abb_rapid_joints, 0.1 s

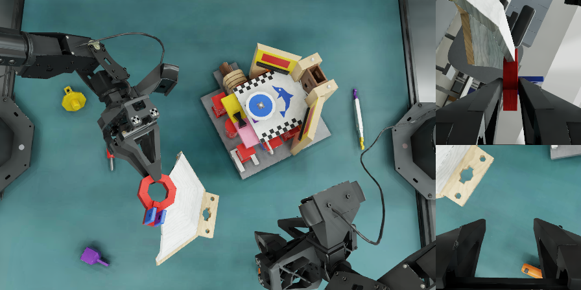R joints 41 5 13 -42 68 127, -163 -87 173, 39 47 -79, 37 -87 -34, 42. L joints 22 3 43 -91 77 22, -75 99 197, -85 -51 -14, 11 -42 90, 12. Camera -158 14 784, 21 -3 -98, 0 -100 3
T_ROB_R: MoveAbsJ [41.1,5.2,13.5,-41.7,67.9,127.4], vmax, fine, tool0;
T_ROB_R: g_MoveTo 41.6;
T_ROB_L: MoveAbsJ [22.0,2.7,42.9,-90.8,77.0,21.6], vmax, fine, tool0;
T_ROB_L: g_MoveTo 11.8;

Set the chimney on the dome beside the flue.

T_ROB_R: MoveAbsJ [52.1,9.3,26.7,-58.8,65.3,136.0], vmax, fine, tool0;
T_ROB_R: g_MoveTo 41.9;
T_ROB_L: MoveAbsJ [12.8,-0.4,40.6,-96.0,75.5,29.2], vmax, fine, tool0;
T_ROB_L: g_MoveTo 0.0;
